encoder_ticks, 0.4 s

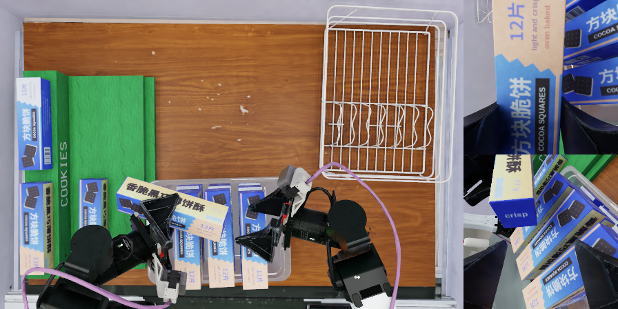R joints 21 89 69 -8 -56 26, 310 -28 269, 17 95 -27, 60 -32 -73, 81. L joints -19 78 74 -38 39 83, 333 114 273, 35 -79 -51, -72 12 -69, 52. Camera 452 8 971, -2 0 -100, 2 -100 0
2286,3057,2831,1955,1407,2343,81,1836,2933,2887,1611,2496,2991,52

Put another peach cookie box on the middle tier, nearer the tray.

2299,3056,2842,1998,1396,2368,82,1837,2936,2890,1616,2521,2991,12
